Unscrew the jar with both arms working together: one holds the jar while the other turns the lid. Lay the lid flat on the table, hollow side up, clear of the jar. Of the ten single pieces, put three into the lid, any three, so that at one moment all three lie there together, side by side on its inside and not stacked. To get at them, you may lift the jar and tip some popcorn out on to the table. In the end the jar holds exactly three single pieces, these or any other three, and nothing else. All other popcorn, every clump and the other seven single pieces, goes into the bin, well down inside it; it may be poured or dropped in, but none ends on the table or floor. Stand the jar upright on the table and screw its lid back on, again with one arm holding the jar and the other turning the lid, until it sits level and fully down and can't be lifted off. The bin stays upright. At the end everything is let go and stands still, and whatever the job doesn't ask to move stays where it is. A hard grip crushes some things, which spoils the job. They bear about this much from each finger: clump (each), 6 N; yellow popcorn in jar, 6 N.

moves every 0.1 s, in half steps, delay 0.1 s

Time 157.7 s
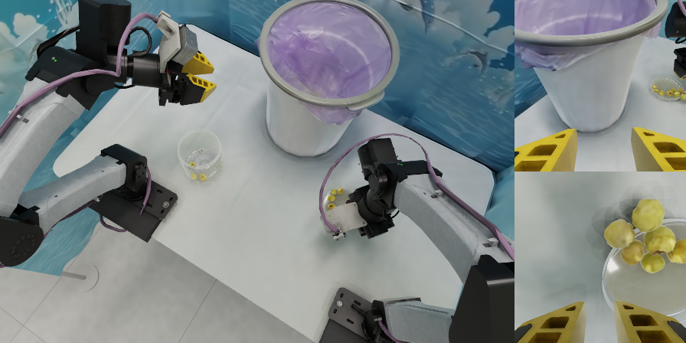C566 R559682298500600498464503593019 L481622351592537515516501401036

R499526510
R500526507
R500528504
R501522502
R499522503
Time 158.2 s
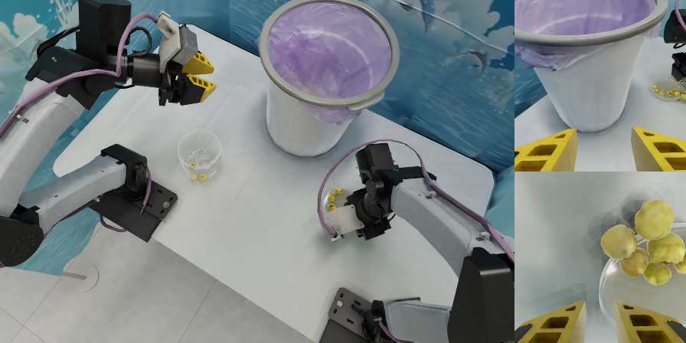C566 R559686299500600499464501593019 L481622351592537515516501401036

R499522503
R500526500
R500522500
R500516500
R501510502
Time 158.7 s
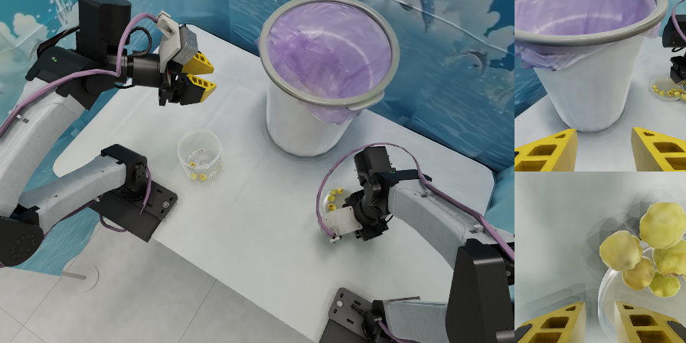C566 R559688299500600500464500593019 L481622351592537515516501401036

R500508500
R501508497
R501508497
R500504500
hold
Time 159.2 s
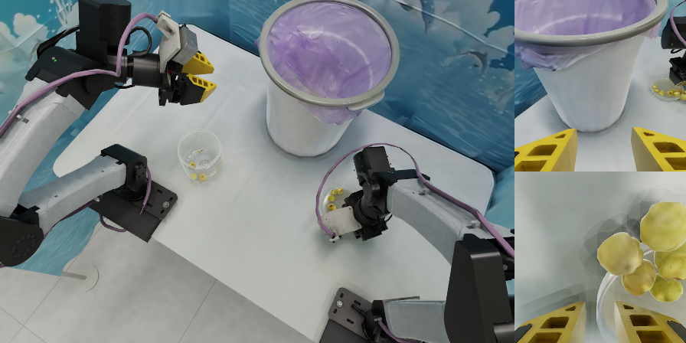C566 R559689299500600499464501593019 L481622351592537515516501401036

hold
hold
R500500500500500500495
R500500500500500500495
R499500498500500500493
R500500496498500501494
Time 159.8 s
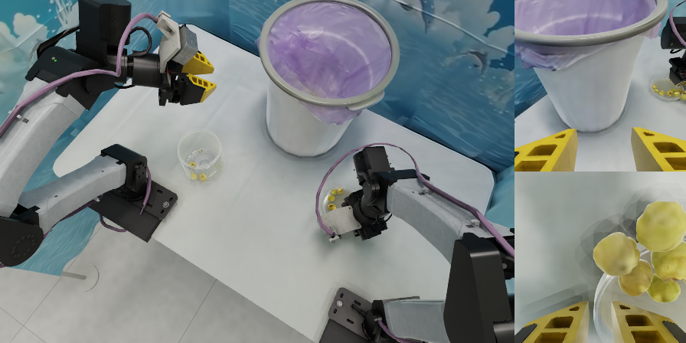C566 R559689300500600500464500593013 L481622351592537515516501401036

R500500496498500501495
R500500496498500501495
R499500498500500500495
hold
hold
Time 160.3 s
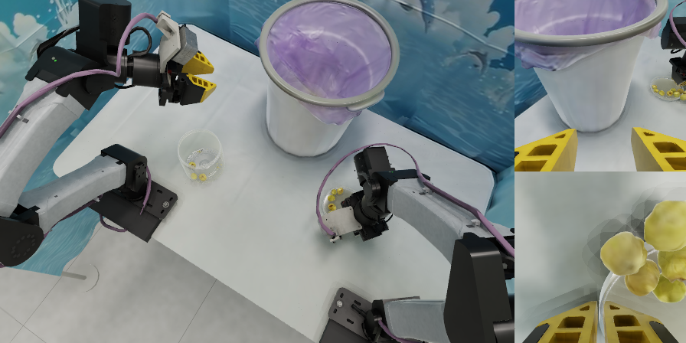C566 R560689299500600498465502594003 L481622351592537515516501401036

hold
hold
R499500503502500499506
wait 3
R501490502502506503500
R501482502503510505500
R499470503502514508500
R498458501503518510500
R498454501504526514500
R498454504507534519500
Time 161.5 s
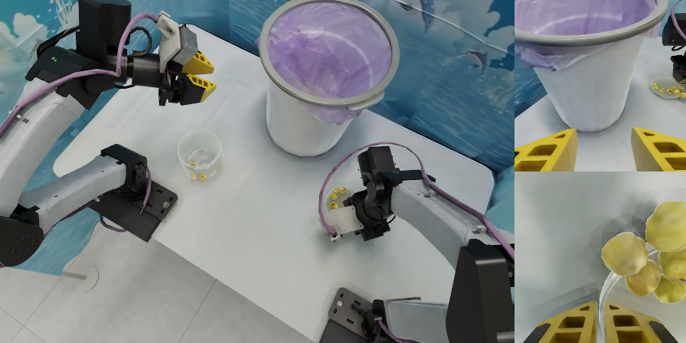C566 R560687299497600500471499596003 L481622351592537515516501401036

R498460504506542522500
R495466503505544525500
R494470501505544527500
R492474498505544527500
R492476495505544527500
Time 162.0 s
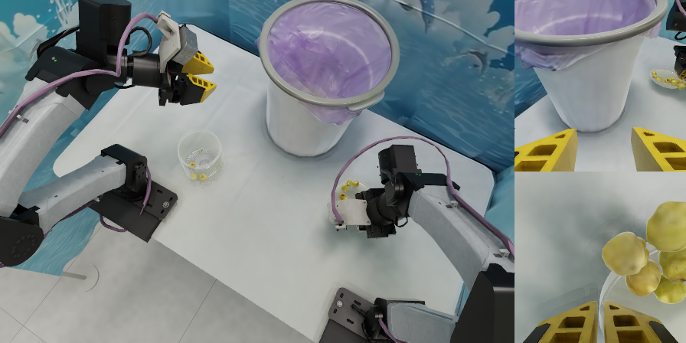C566 R561682300485599507497493600003 L481622351592537515516501401036

R490478494505544527500
R492476498506546529500
R492476502507546528500
R491476505507546528500
R491474508510544529500
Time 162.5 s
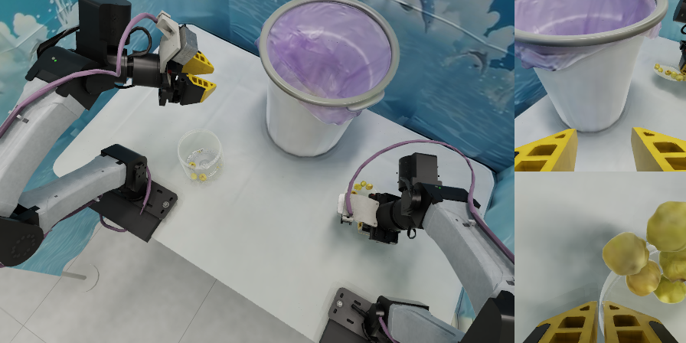C566 R561680298474595515526492596003 L481622351592537515516501401036

R493474509510544529500
R493474509510546529500
R493474511510546529500
R493474511510546529500
R495474512510544529500
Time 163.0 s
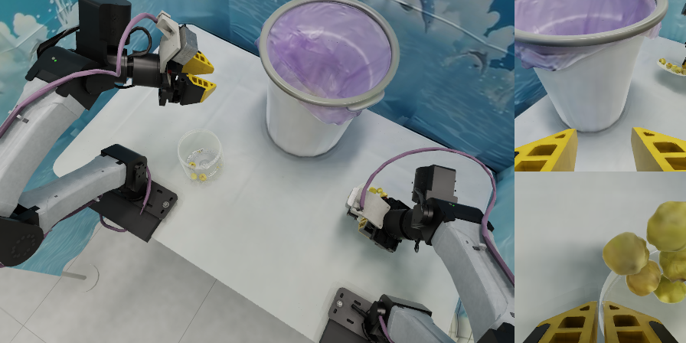C566 R561678297466590526552495585003 L481622351592537515516501401036

R495472512512544528500
R497472514512544528500
R497470514512546528500
R497474514511532522500
R495480515507520516500
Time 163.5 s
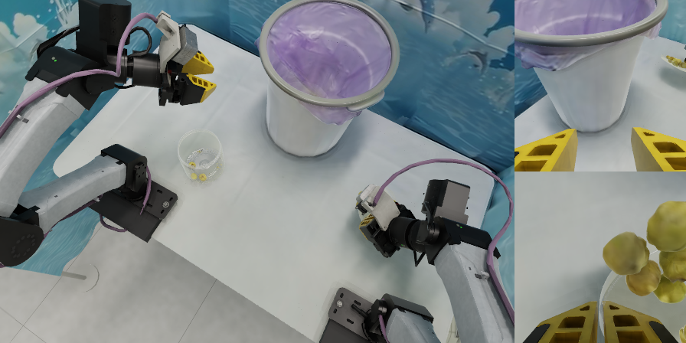C566 R561675297464584539573500568003 L481622351592537515516501401036

R497484514506510510500
R498486513507506508500
R497488511506504506500
R497488511505502504500
R499488510507502503500
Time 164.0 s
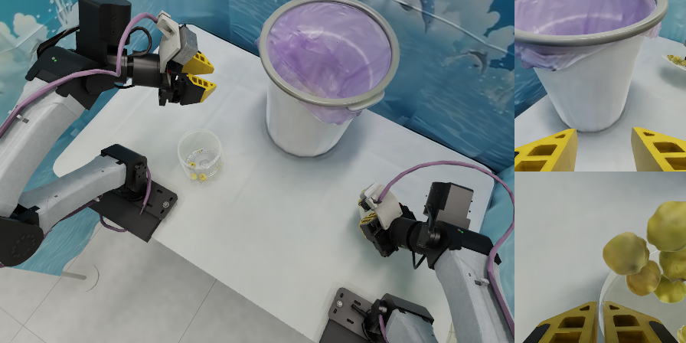C566 R561674298462583541576503565003 L481622351592537515516501401036

R500490507
R501492506
R500496504
hold
hold
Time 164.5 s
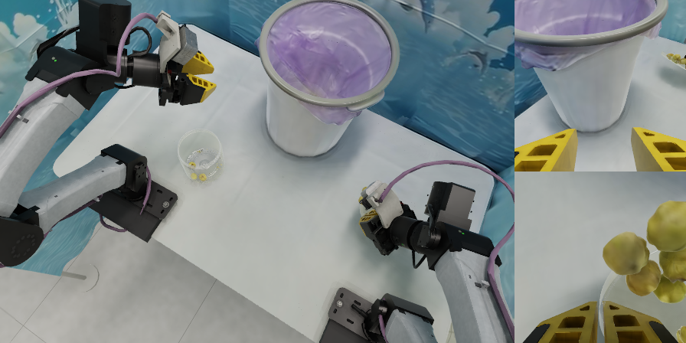C566 R560673299462581544577502564003 L481622351592537515516501401036

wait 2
R500480504
R501458509500502500500
R501422518502504499500
R502396527502508499500
R498384524500508500500
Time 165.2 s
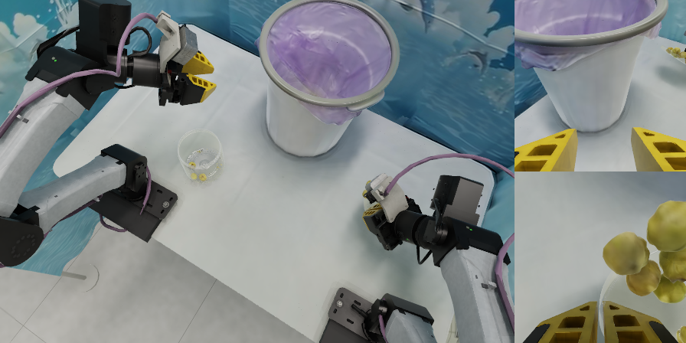C566 R561663303463580547578499563003 L481622351592537515516501401036

R499388517496510500500
R500394512491512501500
R499398510488512500500
R498400513487512501500
R497400514488512500500
